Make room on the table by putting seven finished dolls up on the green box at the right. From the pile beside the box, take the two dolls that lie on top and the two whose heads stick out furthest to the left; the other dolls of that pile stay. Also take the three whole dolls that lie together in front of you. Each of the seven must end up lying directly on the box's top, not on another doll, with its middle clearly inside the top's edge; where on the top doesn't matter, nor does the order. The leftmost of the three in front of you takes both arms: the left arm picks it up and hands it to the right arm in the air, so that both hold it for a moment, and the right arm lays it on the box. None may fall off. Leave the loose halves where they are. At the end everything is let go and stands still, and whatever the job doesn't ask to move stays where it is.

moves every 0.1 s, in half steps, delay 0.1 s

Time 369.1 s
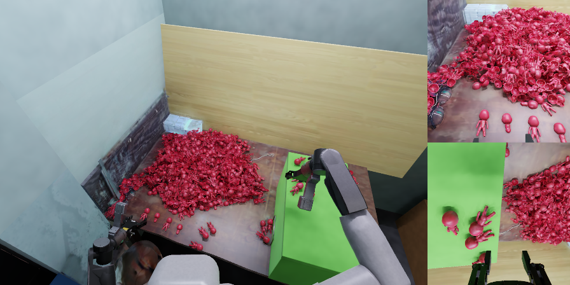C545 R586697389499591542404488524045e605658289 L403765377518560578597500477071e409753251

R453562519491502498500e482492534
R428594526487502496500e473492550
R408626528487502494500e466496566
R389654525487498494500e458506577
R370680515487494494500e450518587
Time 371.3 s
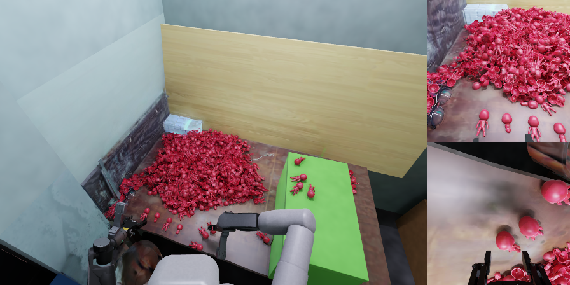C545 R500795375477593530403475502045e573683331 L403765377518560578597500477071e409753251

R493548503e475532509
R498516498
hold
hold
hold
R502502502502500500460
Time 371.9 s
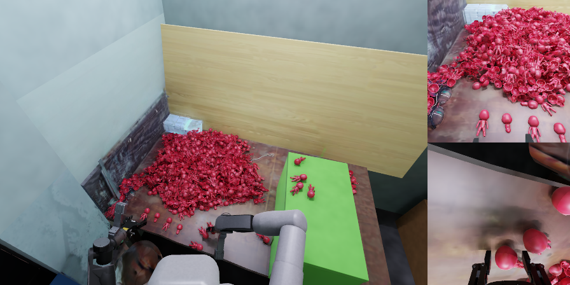C545 R498804377477593529403476502045e568689334 L403765377518560578597500477071e409753251

R502502500502500500460
R502502498500500500466
R502500498500498500473
R502500498500500500473
R502500500500500500473
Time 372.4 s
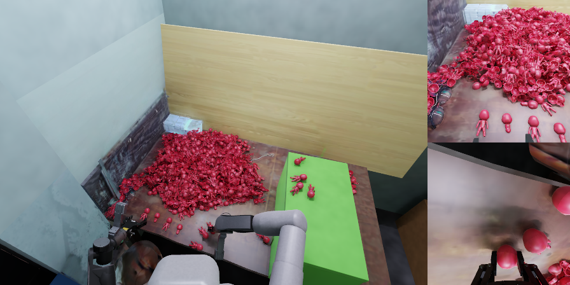C545 R497804377477593530403475501028e568688333 L403765377518560578597500477071e409753251

R507482495
R515462491
R524442497500504500490
R532434506502506500490e550476476
R550424525504512499490e563474466
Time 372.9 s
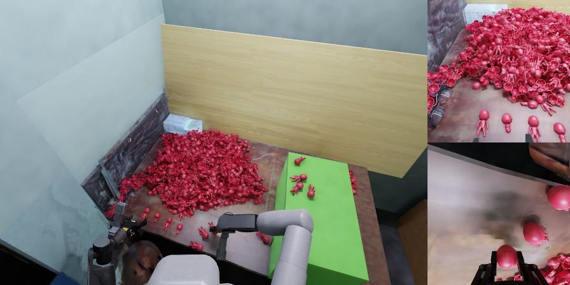C545 R501797375478593529403476503028e573684331 L403765377518560578597500477071e409753251

R564418537504520501490
R574410547505522503490
R576408546505520503490
R579408550506522501490
R577408548506522501490
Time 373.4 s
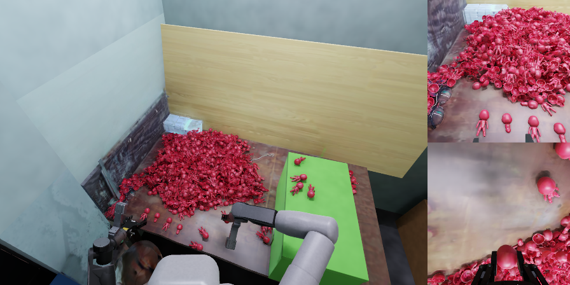C545 R518778382483593534405476517028e587677322 L403765377518560578597500477071e409753251

R577408548504522501490
R577408548504522501490
R579408550506522501490
R579408550506522501490
R579408550506522501490
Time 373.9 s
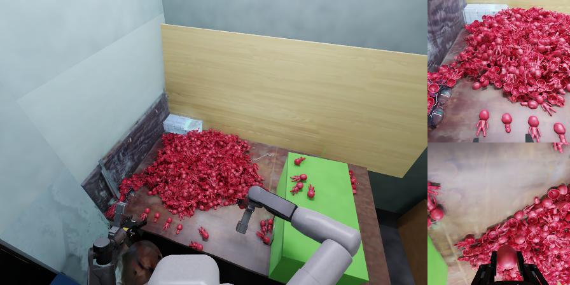C545 R535760391489592538409476532028e595671313 L403765377518560578597500477071e409753251

R578408548506522501490
R580408548507522503490
R580408548507522503490
R580408548506522501490
R578408546506522501490
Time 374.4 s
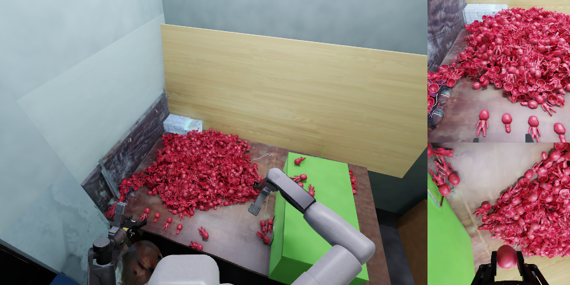C545 R557737403496591542417474550028e598666307 L403765377518560578597500477071e409753251

R580410546506522501490
R580412546504520499490
R580414548504520499490
R581416550506520501490
R580422548504518501490
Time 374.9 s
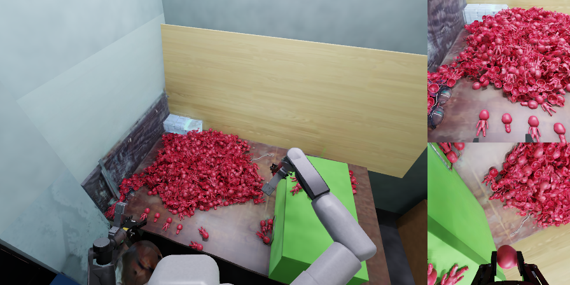C545 R577717413504590544427472563028e596662308 L403765377518560578597500477071e409753251

R580426544504518499490e456464527
R562442537504514499490e458468526
R552454529504510497490
R525474515502506500490
R509494504
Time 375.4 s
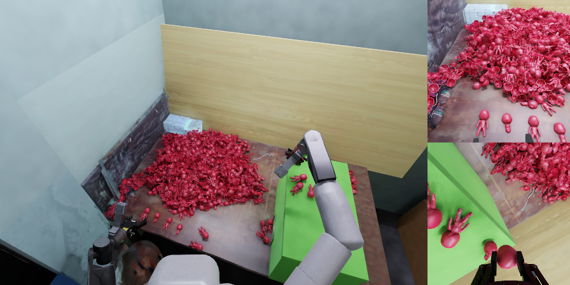C545 R592704422508589546434470569028e588657313 L403765377518560578597500477071e409753251

hold
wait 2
R549534501502512502490e512518500
R648602494505536503490e537550491
R685628479502544502490e544562487
R617584473498526500490e527538491
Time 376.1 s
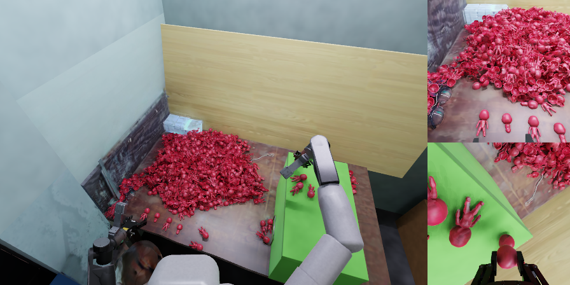C545 R610714422515587547446467578028e591661313 L403765377518560578597500477071e409753251

R527524491
hold
hold
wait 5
R500500500500500500525
R500500500500500500525
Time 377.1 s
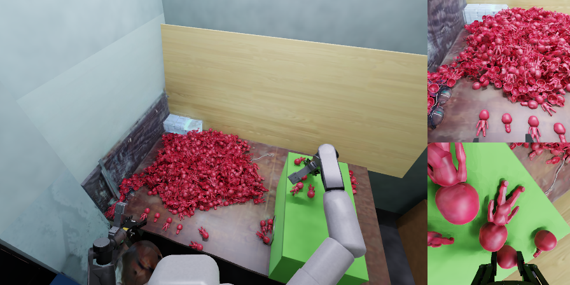C545 R619720420517587545452468581028e594665312 L403765377518560578597500477071e409753251

R500500500500500500522
R500500500500500500506
hold
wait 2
R497484494
R496468489
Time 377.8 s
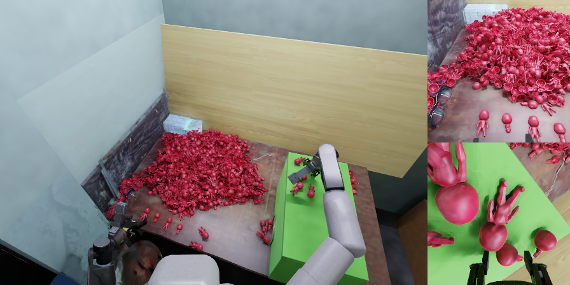C545 R619720420517588545452468581051e594665312 L403765377518560578597500477071e409753251

R480450492498504502500
R464440495499508506500
R452446507502510508500
R454458513500510510500
R471478510499506504500
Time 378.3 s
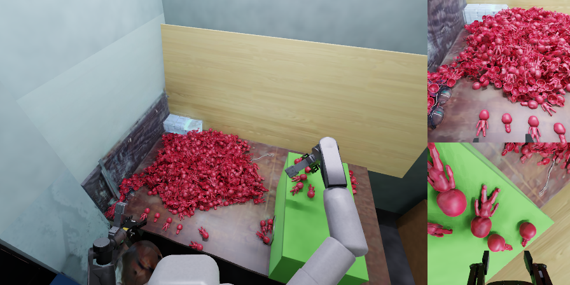C545 R612709418516589543459466585051e592661311 L403765377518560578597500477071e409753251

R491492506
hold
hold
hold
R493504503500498500500e498502502
R470510512503496506500e499502504
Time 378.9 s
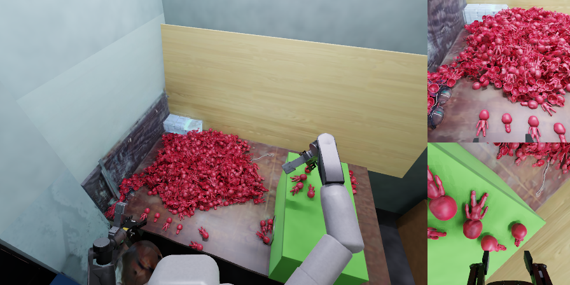C545 R609707420515589543461465585051e590660313 L403765377518560578597500477071e409753251

R435518525507492515500e495504507
R405526535508486521500e494506509
R377534540509484527500e490508514
R347538540509484535500e489510516
R325540534510484539500e487512519
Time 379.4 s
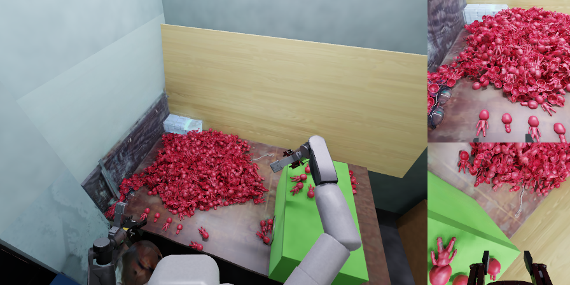C545 R587712428495586550461452578051e589661315 L403765377518560578597500477071e409753251

R310540528509486545500e487514519
R299540516506488550500e486516521
R300540506502492553500e484518521
R301540493499496557500e484520521
R311542483495502558500e484522521
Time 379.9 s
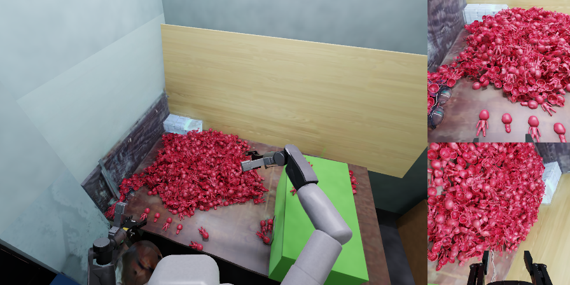C545 R538719434454570555482432571051e586665320 L403765377518560578597500477071e409753251

R328548476488510555500e482524522
R345554469482516552500e482526522
R364562461477522549500e482528522
R385576455472528544500e481528520
R406592447466530537500e479528520
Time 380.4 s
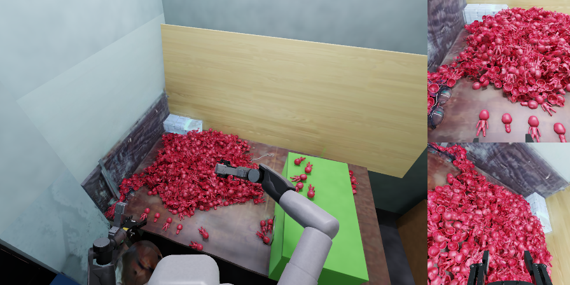C545 R500730429434548558527443578051e581671325 L403765377518560578597500477071e409753251

R427608437461532528500e479530518
R445620425459534520500e481530518
R459628412458534512500e481530516
R472636397456532504500e482530514
R484632387455530498500e482530514
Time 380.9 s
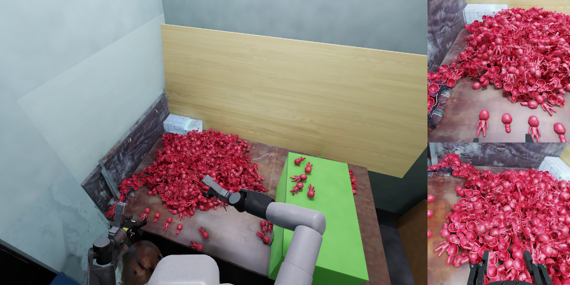C545 R486757413444555562562479576051e577678329 L403765377518560578597500477071e409753251

R495626379456524492500e484528511
R502614375459520488500e485526509
R509600376464518484500e485524509
R510584382469514486500e487522507
R512568394471508487500e489518506
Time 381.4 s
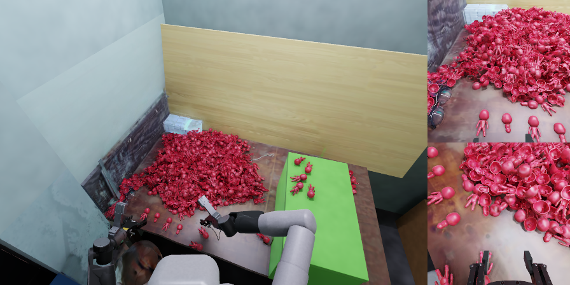C545 R487785384462579549577497564051e573684331 L403765377518560578597500477071e409753251

R514552412477506488500e493514503
R512534435484504489500e494512503
R504520458491502494500e496508503
R499506484e498504500
R497502496
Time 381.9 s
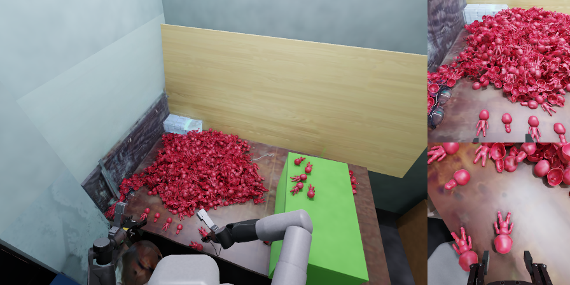C545 R490795368472588538580500560051e572687332 L403765377518560578597500477071e409753251

hold
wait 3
R493520507e487512505
R484558521e464536513
R479570520e458544514
R491546508e475528507
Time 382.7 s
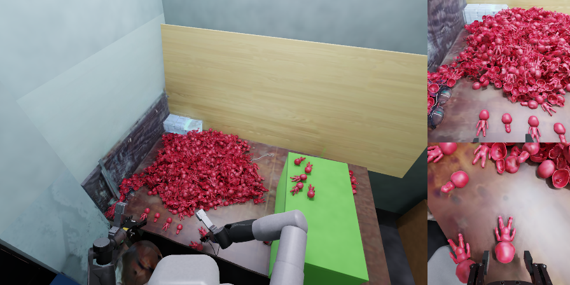C545 R488801370471588538580500560051e568690333 L403765377518560578597500477071e409753251

R496516499
hold
hold
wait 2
R500500500500500500460
R500500500500500500460
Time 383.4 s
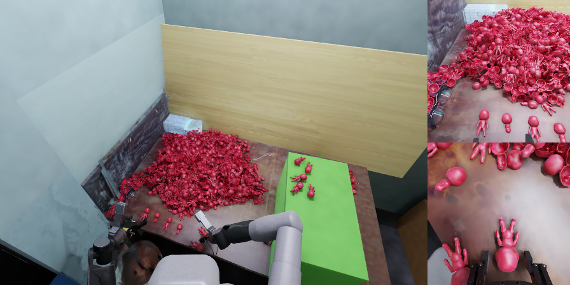C545 R487805371471588538580500560046e565693334 L403765377518560578597500477071e409753251

R500500500500500500460
R500500500500500500472
R500500500500500500473
R500500500500500500473
R507482495
R514464487
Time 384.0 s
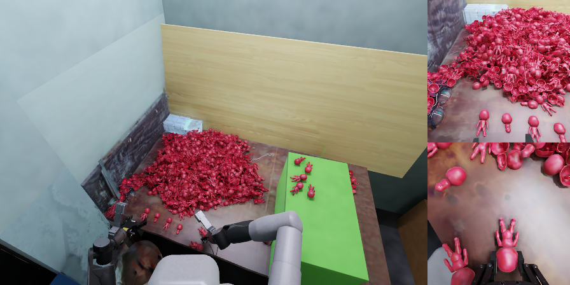C545 R487805370471588538580500560028e566692334 L403765377518560578597500477071e409753251

R529446492
R536440497
R556428516500506500490e571466466
R570422527500508500490e581466456
R581414539502512502490
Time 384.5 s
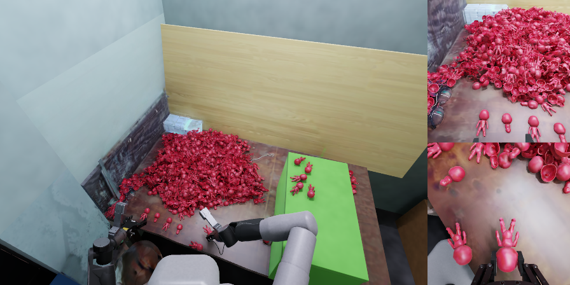C545 R494794368472589536580500560028e575686330 L403765377518560578597500477071e409753251

R581412537502510502490
R581412539502510502490
R581412539502510500490
R581412537502510500490
R581412537502510502490e555484435
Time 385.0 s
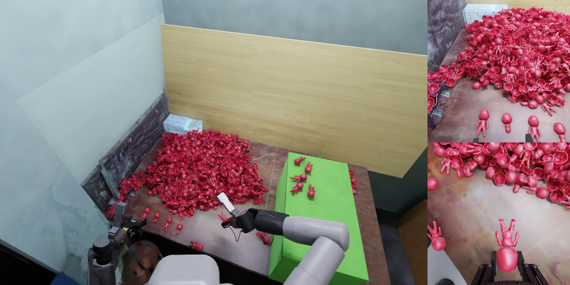C545 R516772377476589539585500553028e593675316 L403765377518560578597500477071e409753251

R582412537502510502490e551492435
R581410541505510503490
R581410541504510501490
R583412539502510502490
R581410539504510501490
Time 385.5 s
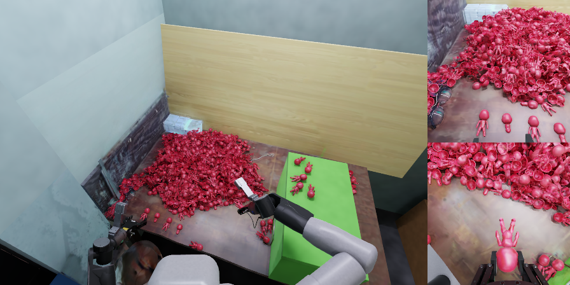C545 R536752385478589540588500548028e603672302 L403765377518560578597500477071e409753251

R583410541504510501490
R581410539502510502490
R583410539502510502490
R584412537504510501490
R586412534504510501490e499470484
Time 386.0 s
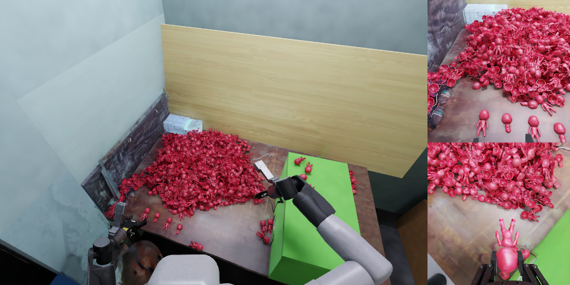C545 R556732393481589541591500541028e606670295 L403765377518560578597500477071e409753251

R587416530502510502490e495464487
R591414527502510500490
R590416523502508500490
R591420519502506500490
R595424516502506500490
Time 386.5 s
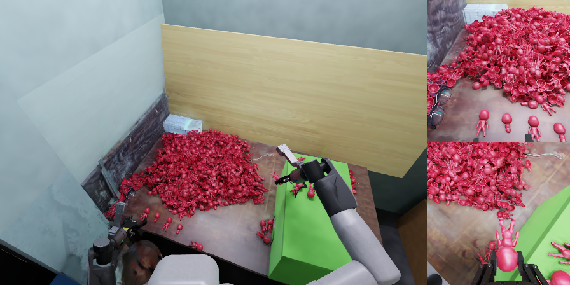C545 R578713399483589543593500536028e605663294 L403765377518560578597500477071e409753251

R596424514502506500490
R594428512502506500490
R592432511502506500490
R575446508502506500490e483486518
R558460507e489498518
